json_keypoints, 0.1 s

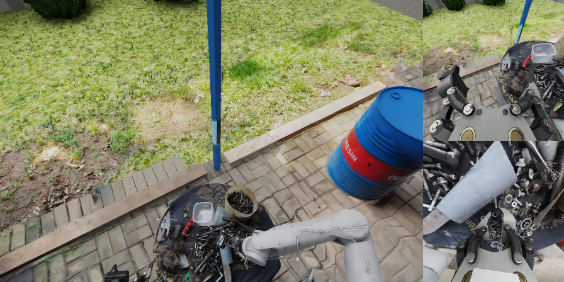R 379 -68 20, 25 15 -96, 66 -75 5, 11. L 456 338 194, 92 -27 -28, -29 -96 0, 121. Camera 222 125 1115, 56 -23 -79, -38 -93 0
{"right": {"points": [349.1, -85.7, 134.7, 368.5, -55.9, 19.1, 389.0, -79.1, 20.7]}, "left": {"points": [345.4, 371.0, 227.0, 435.9, 270.7, 193.8, 476.0, 405.4, 193.7]}}

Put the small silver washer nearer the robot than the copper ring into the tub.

{"right": {"points": [370.2, -77.5, 171.7, 390.1, -47.4, 56.4, 408.8, -67.6, 57.7]}}
